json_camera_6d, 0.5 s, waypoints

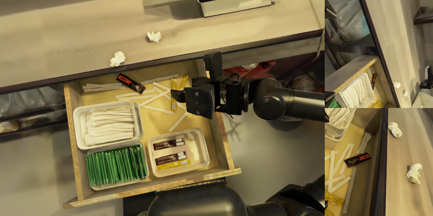R 58 -78 804, -70 -23 68, 70 -43 58, 105. L -503 160 572, 29 -63 72, 95 31 -10, 105. Camera 772, 0 -19 -98
{"right": {"position": [0.058, -0.078, 0.804], "rotation": [-0.157, -0.874, -0.460, 0.696, -0.428, 0.576], "gripper": 0.105}, "left": {"position": [-0.503, 0.160, 0.572], "rotation": [0.157, -0.711, -0.685, 0.946, 0.308, -0.104], "gripper": 0.105}}

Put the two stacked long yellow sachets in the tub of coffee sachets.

{"right": {"position": [0.028, -0.065, 0.919], "rotation": [-0.008, -0.971, -0.238, 0.961, -0.073, 0.266], "gripper": 0.105}, "left": {"position": [-0.503, 0.160, 0.572], "rotation": [0.157, -0.711, -0.685, 0.946, 0.308, -0.104], "gripper": 0.105}}
